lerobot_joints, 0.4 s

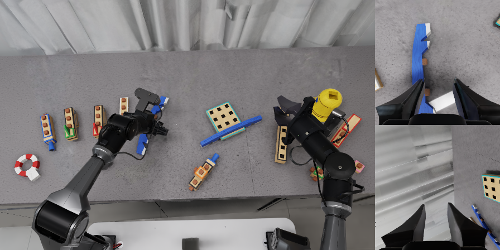R joints -18 61 -54 71 43 30, 349 -258 248, 89 36 -29, -36 13 -92, 31. L joints -23 93 -76 -4 46 4, 386 115 69, 44 -24 -87, -45 -89 2, 42. Camera -6 -8 888, 42 1 -91, -2 -100 -2
{"right_j1.pos": -18.0, "right_j2.pos": 61.2, "right_j3.pos": -54.3, "right_j4.pos": 70.5, "right_j5.pos": 42.6, "right_j6.pos": 30.0, "right_grip.pos": 31, "left_j1.pos": -23.2, "left_j2.pos": 93.4, "left_j3.pos": -76.5, "left_j4.pos": -4.1, "left_j5.pos": 46.1, "left_j6.pos": 4.3, "left_grip.pos": 42}

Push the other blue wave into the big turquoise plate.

{"right_j1.pos": -18.0, "right_j2.pos": 61.2, "right_j3.pos": -54.3, "right_j4.pos": 70.5, "right_j5.pos": 42.6, "right_j6.pos": 30.0, "right_grip.pos": 32, "left_j1.pos": -20.2, "left_j2.pos": 94.2, "left_j3.pos": -73.3, "left_j4.pos": -2.3, "left_j5.pos": 42.4, "left_j6.pos": 2.5, "left_grip.pos": 42}
